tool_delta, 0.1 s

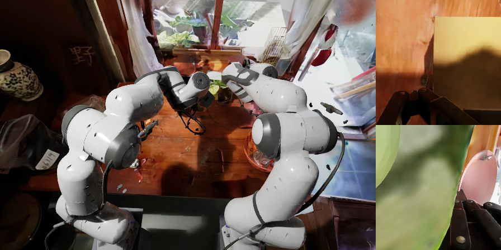R 290 935 830, -8 72 69, -8 -69 72, 2. L 23 985 680, -8 92 38, -11 -38 92, 84. Camera 1156, 0 88 48, 100 0 0

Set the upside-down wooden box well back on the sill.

R500500500500500500498 L505522483470499497460
